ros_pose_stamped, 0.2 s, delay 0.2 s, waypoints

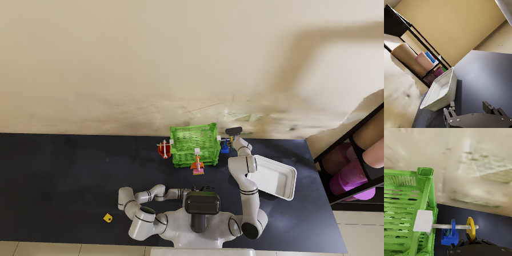R 519 -219 257, 53 0 -85, 17 -98 10, 5. L 216 -88 148, 9 -97 -22, -75 8 -66, 63. Camera -126 14 1422, 54 2 -84, 3 -100 -1
right_pose: {position: {x: 0.5188, y: -0.2191, z: 0.2571}, orientation: {x: 0.956, y: 0.098, z: 0.275, w: 0.026}}
right_gripper: {position: 0.0045}
left_pose: {position: {x: 0.2160, y: -0.0878, z: 0.1481}, orientation: {x: 0.346, y: -0.701, z: 0.582, w: 0.224}}
left_gripper: {position: 0.0631}

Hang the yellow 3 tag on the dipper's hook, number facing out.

right_pose: {position: {x: 0.5177, y: -0.2106, z: 0.2544}, orientation: {x: 0.956, y: 0.104, z: 0.272, w: 0.025}}
right_gripper: {position: 0.0000}
left_pose: {position: {x: 0.2164, y: -0.0876, z: 0.1479}, orientation: {x: 0.348, y: -0.701, z: 0.581, w: 0.225}}
left_gripper: {position: 0.0642}
